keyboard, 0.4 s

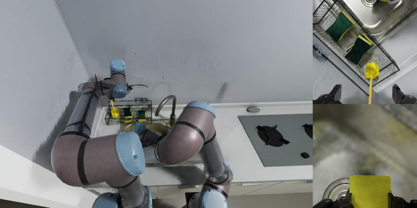R -108 1032 423, 0 100 -10, -81 -6 -59, 56. L -269 673 673, -23 95 22, -67 1 -75, 88. Camera 957, -1 75 67, 100 1 0

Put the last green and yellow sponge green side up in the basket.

R> d20 r102 w5 i16 e5 j19 x40 L> d72 r48 s73 k21 e2 l15
